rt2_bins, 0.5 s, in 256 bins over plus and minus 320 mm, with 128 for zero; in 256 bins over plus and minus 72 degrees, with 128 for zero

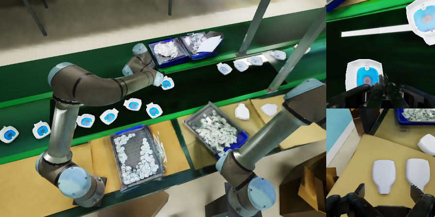R 491 -766 150, -26 35 -90, 76 65 4, 87. L 679 70 72, -2 -38 -92, -34 87 -35, 2. Camera -156 17 1065, 54 2 -84, 5 -100 1

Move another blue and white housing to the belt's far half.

0 128 128 128 128 128 128 1 134 130 120 128 128 127 255
